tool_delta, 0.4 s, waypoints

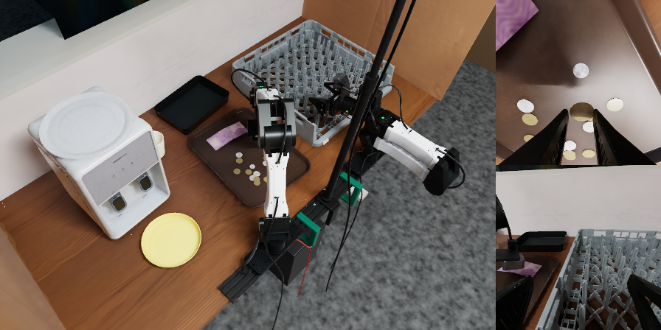R 259 946 1023, -78 8 63, 63 2 78, 93. L 58 1079 908, 0 100 7, 100 0 1, 25. Camera 1134, 1 80 60, 100 -1 0

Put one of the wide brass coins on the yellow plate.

R500500500 L374420475500497503496
